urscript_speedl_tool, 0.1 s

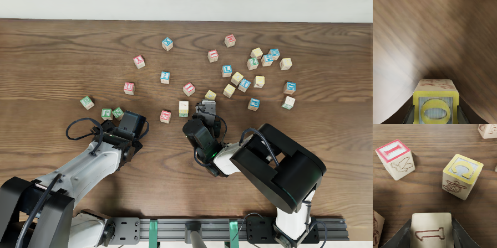R 68 766 306, -2 51 86, 100 2 1, 30. L -190 768 177, -23 94 24, 71 0 70, 29. Camera 787, 2 95 32, 100 -2 0

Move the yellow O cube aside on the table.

speedl(in_tool([0.001, -0.004, 0.001, 0.00, 0.00, 0.00]), a=5) # right
rq_move(219) # right
speedl(in_tool([-0.002, -0.005, 0.002, 0.00, 0.00, 0.00]), a=5) # left
rq_move(219) # left
